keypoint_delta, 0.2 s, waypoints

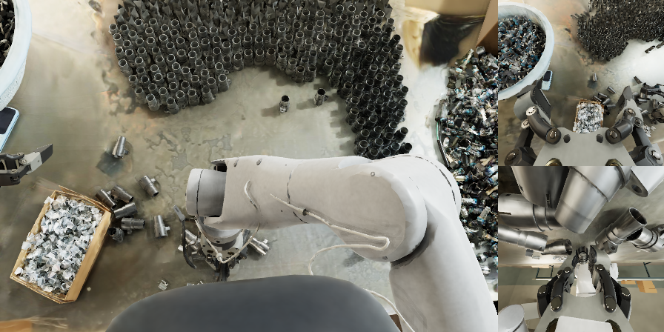R -53 919 83, -3 93 -37, 100 0 -8, 20. L -376 653 255, 16 57 81, 98 -1 -18, 121. Camera 935, 0 95 31, 100 0 0

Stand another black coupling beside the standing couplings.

R500500499520499499480499502
